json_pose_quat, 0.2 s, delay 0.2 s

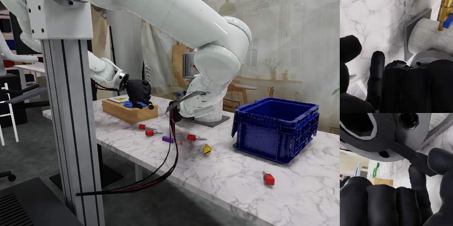R 492 -35 55, 82 4 -57, 6 -100 0, 13, tips -9 -146 193, 0 -158 184, -30 -138 94, -13 -136 83, 2 -128 80. L 385 118 92, 36 19 -91, 58 -82 5, 24, tips -32 151 184, -21 172 180, -29 139 86, -18 136 76, 1 130 70. Camera -291 -662 371, 70 65 -29, 68 -73 0
{"right": {"position": [0.492, -0.035, 0.055], "rotation": [0.012, -0.886, -0.025, -0.463], "gripper": 0.013, "thumb": [-0.009, -0.146, 0.193], "index": [0.000, -0.158, 0.184], "middle": [-0.030, -0.138, 0.094], "ring": [-0.013, -0.136, 0.083], "little": [0.002, -0.128, 0.080]}, "left": {"position": [0.385, 0.118, 0.092], "rotation": [0.038, -0.930, -0.302, -0.207], "gripper": 0.024, "thumb": [-0.032, 0.151, 0.184], "index": [-0.021, 0.172, 0.180], "middle": [-0.029, 0.139, 0.086], "ring": [-0.018, 0.136, 0.076], "little": [0.001, 0.130, 0.070]}}

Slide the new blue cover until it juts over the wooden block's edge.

{"right": {"position": [0.492, -0.036, 0.055], "rotation": [0.011, -0.886, -0.024, -0.463], "gripper": 0.000}, "left": {"position": [0.430, 0.171, 0.114], "rotation": [0.089, -0.865, -0.490, -0.057], "gripper": 0.022, "thumb": [-0.031, 0.152, 0.184], "index": [-0.020, 0.171, 0.180]}}
